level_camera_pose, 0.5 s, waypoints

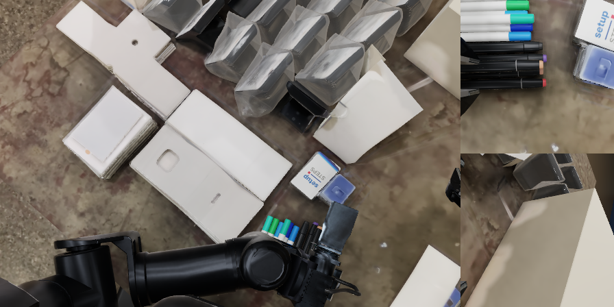R 436 894 126, 8 59 80, 100 0 -9, 107. L 156 1020 -48, 13 99 3, 91 -10 -41, 27. Camera 1093, 0 99 17, 100 0 0
R609723281508559580600500491107 L539755238513599503591490459027

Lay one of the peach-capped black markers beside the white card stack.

L539757239510599502591492459027
